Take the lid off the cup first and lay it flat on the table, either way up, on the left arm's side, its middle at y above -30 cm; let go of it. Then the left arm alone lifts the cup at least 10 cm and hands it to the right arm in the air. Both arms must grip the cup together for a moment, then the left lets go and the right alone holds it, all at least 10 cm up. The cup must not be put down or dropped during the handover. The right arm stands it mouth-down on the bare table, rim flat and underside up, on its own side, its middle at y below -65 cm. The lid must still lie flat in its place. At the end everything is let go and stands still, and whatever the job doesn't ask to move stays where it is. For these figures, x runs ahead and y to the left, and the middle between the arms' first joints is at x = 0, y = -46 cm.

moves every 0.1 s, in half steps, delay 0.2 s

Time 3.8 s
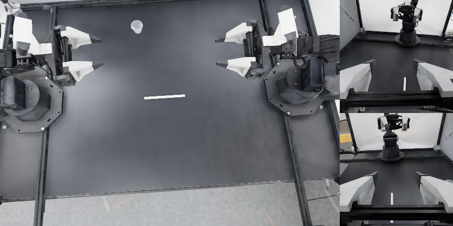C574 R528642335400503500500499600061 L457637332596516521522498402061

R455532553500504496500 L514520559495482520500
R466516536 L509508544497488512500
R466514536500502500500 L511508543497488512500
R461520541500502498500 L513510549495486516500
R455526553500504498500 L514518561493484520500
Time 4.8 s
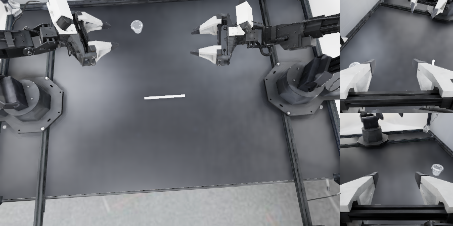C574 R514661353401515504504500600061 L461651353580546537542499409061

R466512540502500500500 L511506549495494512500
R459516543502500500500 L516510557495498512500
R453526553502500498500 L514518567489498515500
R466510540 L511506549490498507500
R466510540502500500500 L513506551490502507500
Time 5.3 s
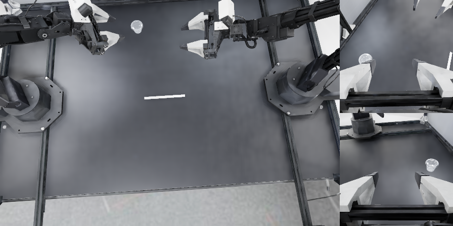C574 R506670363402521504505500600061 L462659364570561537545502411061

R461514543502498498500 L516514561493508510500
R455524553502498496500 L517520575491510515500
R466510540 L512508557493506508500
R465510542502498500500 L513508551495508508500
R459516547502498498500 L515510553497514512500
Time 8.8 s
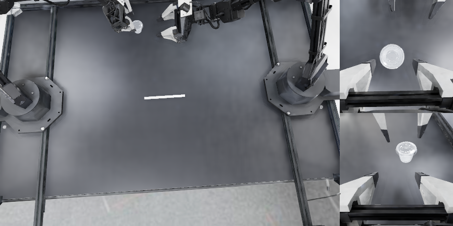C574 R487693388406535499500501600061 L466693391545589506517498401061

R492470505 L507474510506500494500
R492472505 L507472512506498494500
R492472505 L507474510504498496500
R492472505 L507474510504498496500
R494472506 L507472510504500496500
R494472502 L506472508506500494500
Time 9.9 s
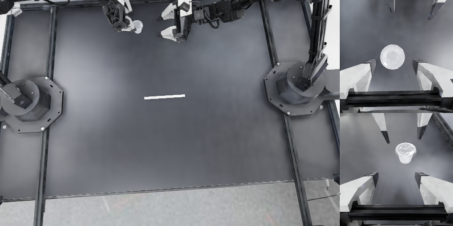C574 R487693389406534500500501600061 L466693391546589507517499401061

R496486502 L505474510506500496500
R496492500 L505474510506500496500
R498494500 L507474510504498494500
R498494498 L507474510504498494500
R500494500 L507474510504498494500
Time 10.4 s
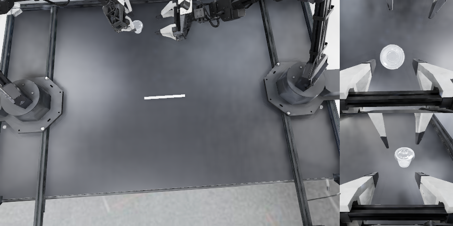C574 R486690389406533500500500600061 L466693391546589506517499401061

L505474508504500496500
R498494498 L507472510506500496500
R498496498 L505474510506500496500
L507474510504498494500
L509472509504498494500
L507472510504498494500
L507474510504498494500
L507472510506498494500
R483508509 L507472510506500494500
R467520518 L507474510506500496500
R451544521 L505474508504500496500
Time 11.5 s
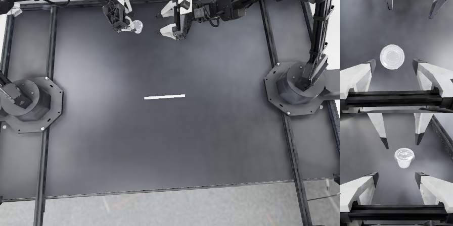C574 R485689390405532501501499600061 L466693391546589507517499401061

R443568516498500494500 L506474508504498494500
R456556505498500494500 L506472508504498494500
R458558495496498494500 L506474508504498494500
R455558493 L506474508504500494500
R451556493498498498495 L515486511504500496500
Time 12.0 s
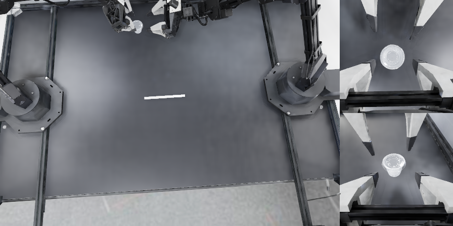C574 R475695395405532502501498600061 L466693391546589507517499401061

R453548489498498498495 L525498512504500496500
R459538491498498498493 L525510512506502494500
R465534492498500496495 L521516509506502494500
R480526493498500498467 L518512505506502494500
R492522493498500498469 L514510503504500494500
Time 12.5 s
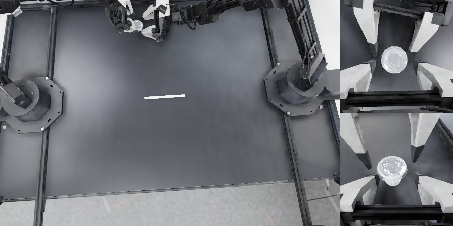C574 R466702395405532502501499600053 L467699393546589507517499401061

R497520492498498498482 L510498499504500496500
R497518490498498498491 L508492497
R497518490498498498491 L508492497502500498478
R497518490498498498491 L508492495502502498478
R497520486 L508490495502502496486
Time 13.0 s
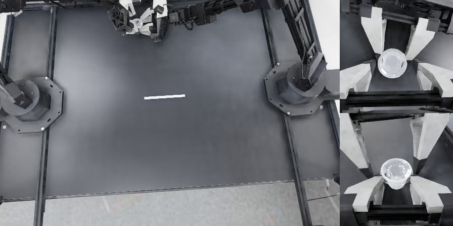C574 R465702396405532502502498600031 L468701394547588508517500402054

R497518488 L511490491502504496495
R499518488 L511474489502502498495
R497518486 L509456491502502498495
R497518488 L509432489502504498505
R499520490 L512408493504504496500
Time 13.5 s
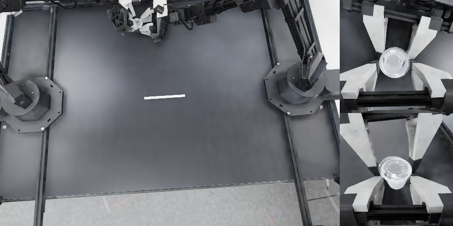C574 R465702395405532502501498600031 L467701394546588508518500402044

R502520496 L501402490506496494500
R504520498 L487408481508486495500
R504520498 L470442464506476498500
R504520498 L455476453504472502500
R504520498 L457490457504476500500
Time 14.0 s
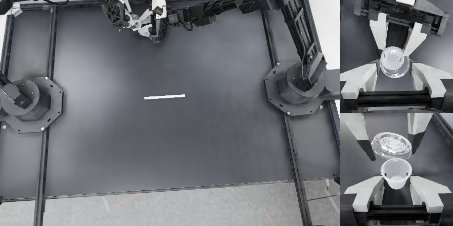C574 R464702394405532501500498600031 L464691390543589510527498404044

R504520498 L457496455504476500500
R504518498 L451502453504472502500
R504516500 L455502455504474502500
R504516500 L459502459504478500500
R504516500 L464500464504480500500
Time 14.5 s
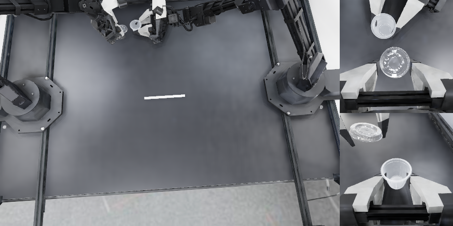C574 R464702394405531501500499600031 L453695381536591519548499412044

R504518500 L470498468504482500500
R506516498 L474498474504486500500
R506518498 L483496479504492500500
R506518498 L485494483504492498500
R506518498 L489492487504494498500
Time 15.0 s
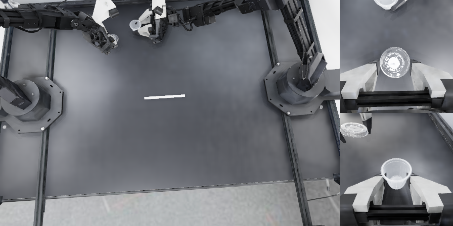C574 R464702394405531501500499600031 L445698374531592523561500421044

R506518498 L491490489504496498500
R506518498 L493492488502496498500
R506516498 L493492488502496498500
R506516498 L493492488502494498500
R506516498 L497492490
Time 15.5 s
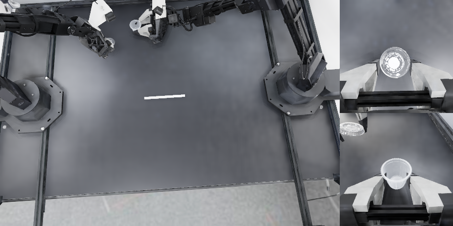C574 R464702394405531501500499600031 L442699372529593525565500424044

R504514500 L502490494
R506516498 L504488498
R506516498 L504486500
R506516498 L504486500
R506514498 L504488498
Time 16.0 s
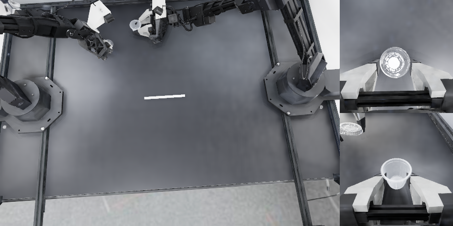C574 R464702394405531501500499600031 L441700371528593525567500426044

R506516498 L504488498
R506516498 L504488498
R506516498 L504488500
R506514498 L506488500
R506516498 L504492498
R504512500 L504492498
R506514498 L504492500
R506514498 L502492498
R506516498 L502492498
R506514498 L504492500
R506514498 L502494500
R506516498 L504494500
R506514498 L502494498
R506516498 L504494500
R506514498 L502494498
R506514498500500496530 L504514500
R506514498500500496530 L502534498
R504508498500500496520 L502540498
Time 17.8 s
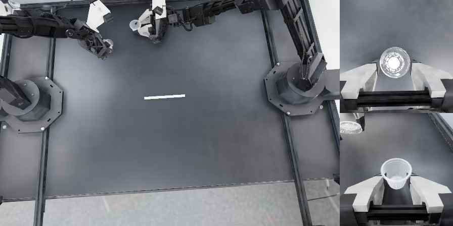C574 R464703394405531501501499600040 L442699371529592526567500425044

R504502496 L502534498
R526492496 L500522496500502500517
R546478497 L502510498502502500517
R566462496 L502502498502500500512
R574450499
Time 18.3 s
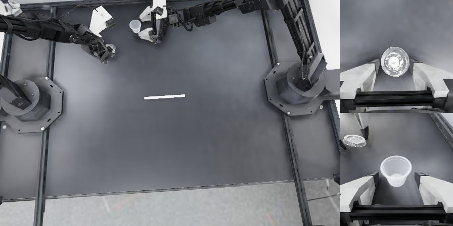C574 R467703393406533500500500600059 L442705371529592527566500425059

R571438487494506506500 L502476500
R562428470487510513500 L506452502
R538440472489508511500 L510450505
R532444460487510513500 L525438518
R533446448481512515500 L534428526
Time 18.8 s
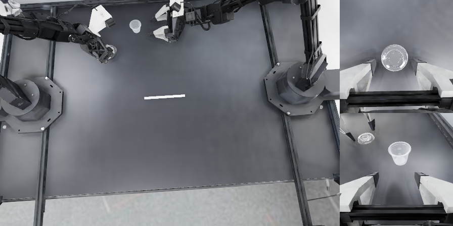C574 R481696391406533503506507600059 L441702371527593526567501426060

R530448444483512515500 L536426528504502496500
R528448442483510515500 L544436537506502494500
R532452444481510513500 L557442546507502492500
R534448442481510515500 L564444556507502490500
R523460458487506513500 L547462539506502494500
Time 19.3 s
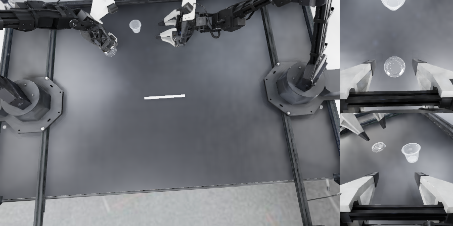C574 R489689381404526509515523596059 L448691377529592527567501426060

R523462456487506513500 L547466541506502494500
R529462452483508513500 L555464551508500494500
R534454442479508515500 L564460558507500492500
R523464454485504511500 L549464545505500492500
R529462452485504513500 L549478543505500492500
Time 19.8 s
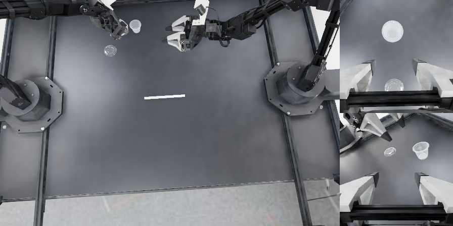C574 R495683373403520513520537591059 L459686386532590530567501426060

R539460445479508515500 L553490549508502494500
R538458439479506515500 L553492551508502494500
R538456435479504515500 L536500536508500494500
R544458435477506517500 L519512521506500494500
R542460439477506516500 L511516511504500496500
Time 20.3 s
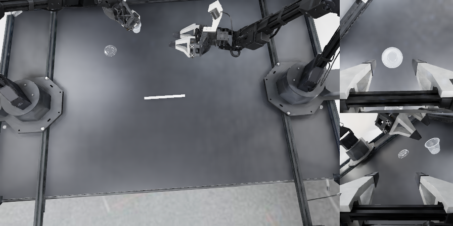C574 R501676363402514516521552583059 L467687394534589531567500426060

R537464446479502515500 L506506508
R535474454483502511500 L502496504
R532478460487502509500 L502490504
R526482464488500507500 L502488504
R520486471492500506500 L502488504
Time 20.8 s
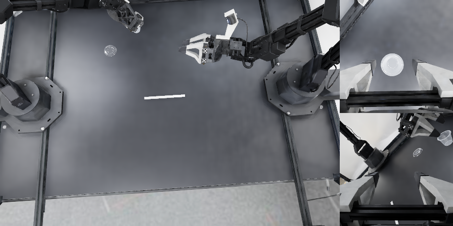C574 R509669353402507519519567572059 L469690395535588532567500425060

R515492479496500504500 L502488504
R513492481496498504500 L502488504
R515492481496498504500 L502488504
R515492481496498504500 L500490504
R515492479496498504500 L502488504
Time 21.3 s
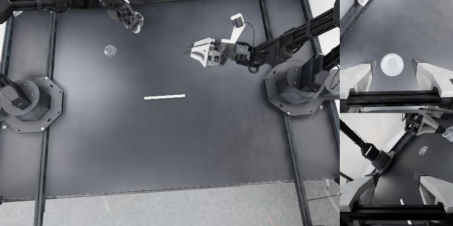C574 R511666349402504520517571568059 L469690395535588532567500425060

R515494479496498504500 L500488504
R511496481 L500488504
R509500487 L500488504
R505500492 L500488504
R506500494 L500490504
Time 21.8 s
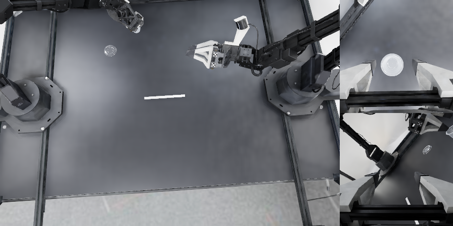C574 R513665347402502519515573566059 L469690395535588532567500426060

R506500494 L500490504
R506502494 L500490504
R506502494 L500490504
R506500494 L500494502
R506500494 L500496502
R506502494
R506504494
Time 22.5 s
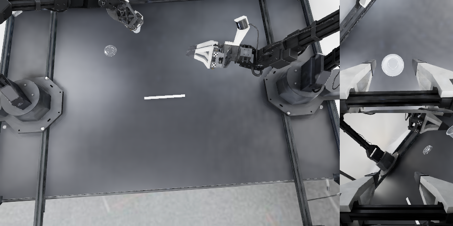C574 R513664347402502519515573566059 L469689395536588532567500426060

R506504494
R506504494
R505504492
R505504492 L500520500
R502502494 L498538500
R502502494 L494560496
R502502494 L488576495
R502502494 L486572493
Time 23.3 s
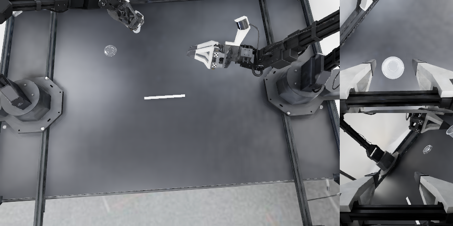C574 R513665347402502519515573566059 L469692396537586534567500426060

R502502496 L488562493
R502502494 L490544493
R502502494 L492530493
R502502496 L492524493496500504475
R502502496 L492522493498500504475
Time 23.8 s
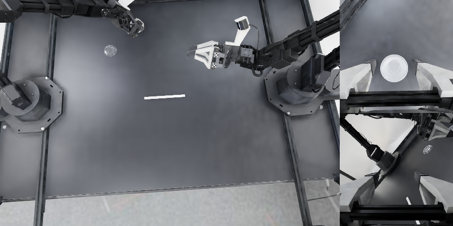C574 R513665347402502519515573566059 L468699396537586534567500426060

R502502496 L492522493496500504485
R502502494 L492522493496498502495
R502502496 L491506491500498498495
R502502496 L493486490506500494495
R502502496 L495458488511500485505
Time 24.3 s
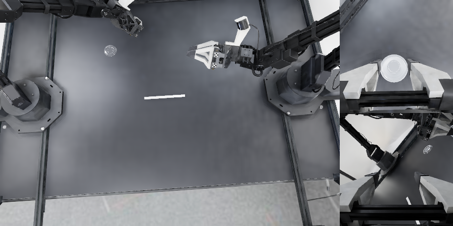C574 R513665347402502519515573566059 L468699396538586535567501425041

R502502496 L499432486519502479500
R502502496 L499446488515502483500
R502502494 L506456468517506481500
R502502496 L513458445519510477500
R502502496 L513470451515510481500
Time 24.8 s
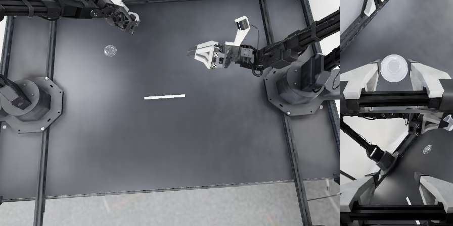C574 R513665347402502519515573566059 L468687395549575544567501425041

R502502496 L518476441513514483500
R502502496 L516480431513516481500
R502502496 L516484431513514483500
R502502494 L519482427513516481500
R502502496 L517482425513516477500
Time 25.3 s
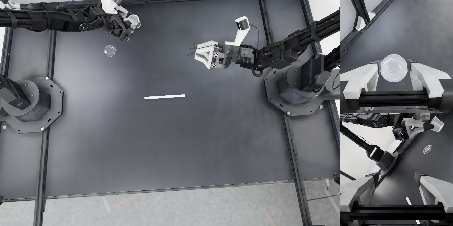C574 R513665347402502519515573566059 L471678384564559548559501419041

R502502494 L516488435511516481500
R495496484490494505500 L517486429511518479500
R486490473481492511500 L517484423511520477500
R484490471483490511500 L514488431507516482500
R478486467481488513500 L515488429509518481500
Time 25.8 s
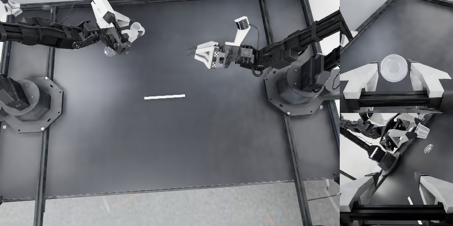C574 R513664345402501518512578562059 L475670370579541546550501413041

R474484468475490516500 L515488423509520479500
R476486469481490513500 L514490435507518482500
R476486465479488513500 L514490431507518482500
R474484466475488514500 L515486425507520478500
R478486471481490511500 L514492433505518482500
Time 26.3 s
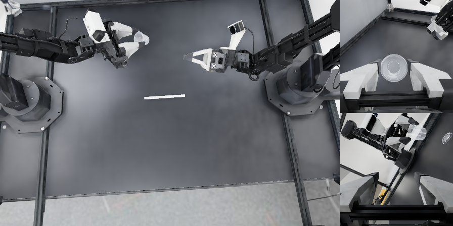C574 R509661340401494512500588547059 L478663358589523538539501408041

R478486467481488513500 L514492431505518482500
R476484467477488514500 L513494425505520480500
R478486471481488511500 L512500433503518484500
R476486467479488511500 L514500431503518482500
R476484469477488514500 L513496429503520480500
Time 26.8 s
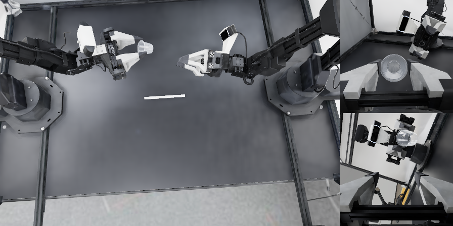C574 R504658334401487506489595529059 L482655343596502526526501404041

R480486467481488511500 L512500433503518484500
R480486473483488511500 L510504439501516488500
R482488475485490509500 L509508445501514490500
R484490477487490509500 L509506451501514490500
R487490479488492507500 L507508459499512492500
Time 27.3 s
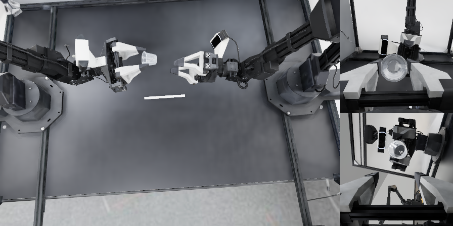C574 R501656329402480502480597512059 L484650331598485516516500401041

R489492483490492507500 L508508465500510494500
R491494487496494504500 L506512476500508498500
R493494488498496504500 L507512478500506498500
R493496488498496504500 L509510477498506498500
R493496488496496504500 L508510475498506498500
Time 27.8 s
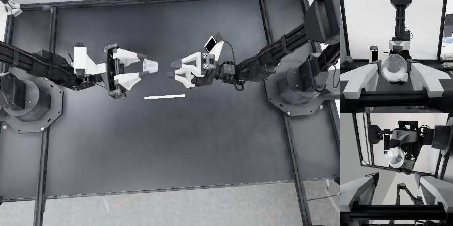C574 R499655327403477500477597504059 L484648326597478511511500401041

R493494486496496504500 L508510473500508498500
R493494488496496502500 L508510475500508498500
R493496488 L509512479
R494496492 L507516484
R495496492 L505516488
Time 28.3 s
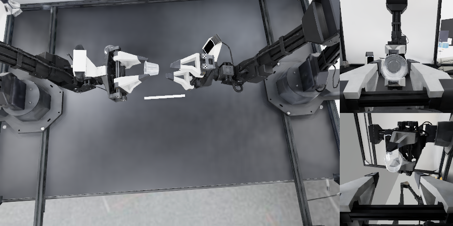C574 R498655326403476499476597500059 L485646323596474508508500400041

R497496492 L505518490
R498498494 L505518490
R496496494 L505518492
R498498494 L505518492
R498498494 L505518490
R498498494 L505516490
R498498494 L505518490
R498498494 L505518490
R498498494 L505518490
R498498496 L505518490
R498498496 L503514492
R498498494 L504512494
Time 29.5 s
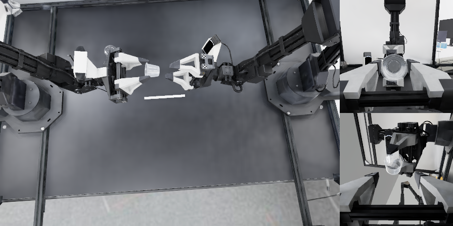C574 R498654326403476498476597500059 L486647322596474507507500400041

R498498494 L504512496
R498498496 L504510494
R498498496 L502512494
R498498496 L502510494
R498498496 L502510496
R498498496 L502510496
L502510494
R500500496 L502510496
L502510496
L502512494
L502510494
R484492495500498504500 L502512496
R469484492502498506500 L502512496
R472486494 L502510494
R474490496 L502512496
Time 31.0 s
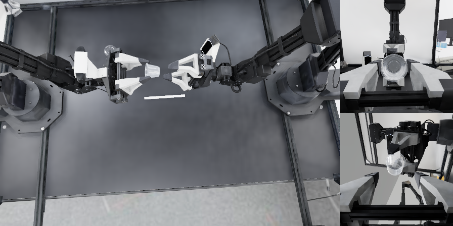C574 R495653325404473497473596500059 L486647322596474507507500400041

R476492498 L502512494
R476494498500498500500 L502510494
R480494499 L502512494
R482496499500500500494 L502510494
R482496503500500500494 L502512496
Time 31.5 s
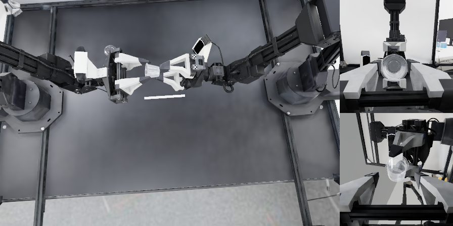C574 R490651323404473496473596500059 L486647322596474507507500400041

R482496503 L502512496
R484494503 L502510494
R490496505 L502512494
R494498506 L504512494
R496498506498502500470 L502512494
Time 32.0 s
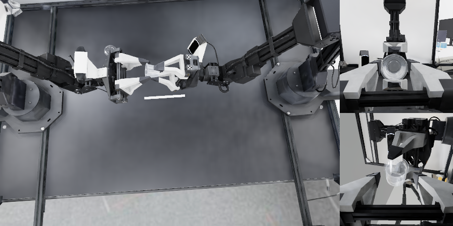C574 R487650323404473495473596500054 L486647322596474507507500400041

R496500506498502500470 L502512494
R496498504498502500482 L502512494
R498498504498500500494 L502512496
R498498504498500500494 L502512494
R498500504498500500494 L502510494
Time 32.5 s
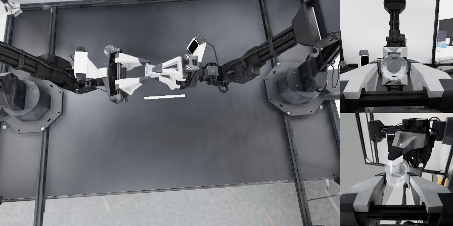C574 R487650323404472496472596500031 L486647322596474507507500400041

R498500506498502500504 L502512494
R498500506 L502512496
R498498506 L502512496
R498498504 L502512494
R498498504 L502512496
R498498504 L502510496
R498500504 L502512496
R498500506 L502512496
R498498506 L502510496
R498498504 L504512494
R498500504 L502512496
R498498504 L502512494498502502520
R498500504 L502512494498502502520
R498500504 L502510496498502502514
L502512494
R514506505501500486500 L478504493499502514500
R530514504502500470500 L453492493497502522500
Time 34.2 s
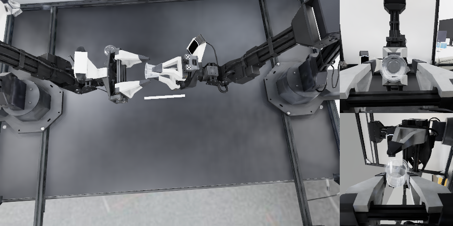C574 R487651323404473496473596500031 L486647322596474507507500400060

R543512507502500464500 L431486490498502530500
R547510507502502464500 L421490491496500534500
R541514507500502470500 L433498492496500530500
R543516507502502466500 L445506491498502528500
R548520505502500462500 L453510493498502526500
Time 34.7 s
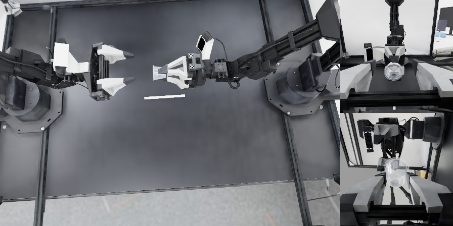C574 R493654324400496496496600501031 L473640321599490507507500400060

R554522505503500458500 L470516494497502520500
R555524507503502456500 L488522497497500514500
R557526506503502454500 L498524496499500508500
R557530506503502452500 L502524498499500508500
R556530504503500454500 L502524496500502506500
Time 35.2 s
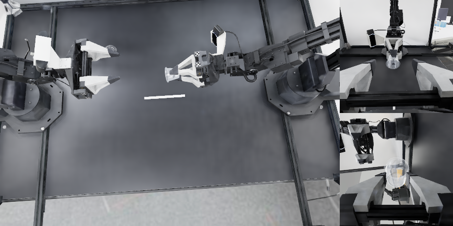C574 R503658325404527497527596503031 L467638321600498508508500400060

R554532503503500454500 L502524496500502506500
R554530505503500456500 L502524498498502506500
R552528505503500456500 L502522496498502506500
R552528505503502456500 L502524498499500508500
R555534507503502456500 L504522500498500506500
